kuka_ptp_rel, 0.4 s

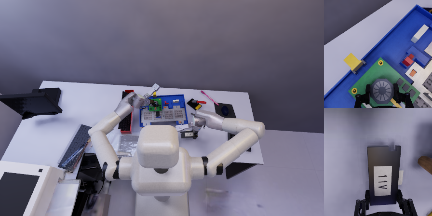R joints 96 57 -127 -114 27 45 39, 325 -252 39, 6 0 -100, 100 4 6, 52. L joints -64 31 71 -80 -71 53 5, 566 37 108, 45 -41 -79, -68 -73 0, 46. Camera -182 1 1288, 51 -1 -86, -3 -100 0

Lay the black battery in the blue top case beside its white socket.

R: GRIP(11.4)
L: PTP_REL {A1 0.12, A2 -0.06, A3 0.33, A4 0.25, A5 0.14, A6 -0.47, A7 -0.10}
L: GRIP(59.8)
